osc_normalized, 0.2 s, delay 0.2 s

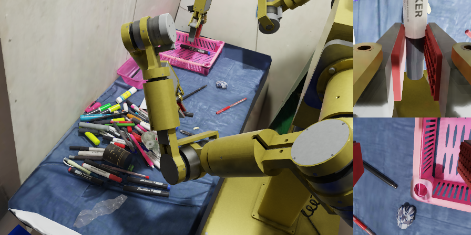R 513 -249 155, 8 35 -93, 5 -93 -35, 66. L 392 136 155, -19 -34 -92, 17 -94 31, 13. Camera 119 747 865, 29 -61 -74, -91 -43 0

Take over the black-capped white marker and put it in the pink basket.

[-0.033, 0.267, 0.167, 0.198, 0.026, 0.039, -0.63, 0.061, -0.230, 0.167, -0.169, -0.033, 0.001, 0.83]
